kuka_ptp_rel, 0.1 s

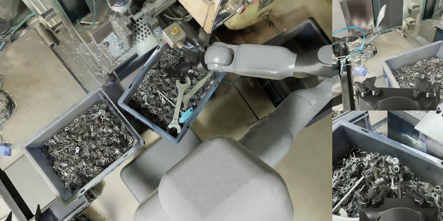R joints 27 2 -86 116 64 -27 -15, 427 -246 116, 41 45 -80, 75 -67 1, 22. L joints 134 -47 -114 -123 -52 34 49, 301 445 321, 75 -32 -58, -41 -91 -2, 89. Camera 127 -5 1252, 15 -12 -98, -63 -78 0

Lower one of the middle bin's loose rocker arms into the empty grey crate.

R: PTP_REL {A1 1.12, A2 -3.25, A3 1.27, A4 1.18, A5 -1.25, A6 -0.30, A7 -3.37}
R: GRIP(0.0)
